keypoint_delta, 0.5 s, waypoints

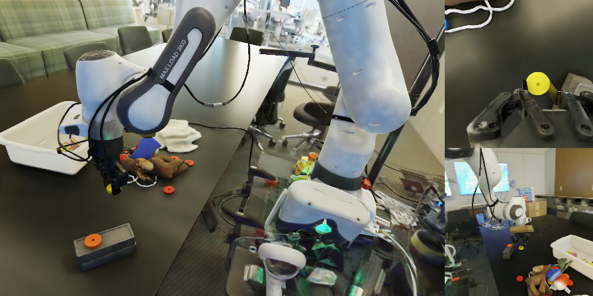R -228 493 539, 0 100 0, 76 0 -65, 35. Camera 604, 7 52 85, 99 -14 0

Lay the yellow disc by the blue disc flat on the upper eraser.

R535496420527500476475500520
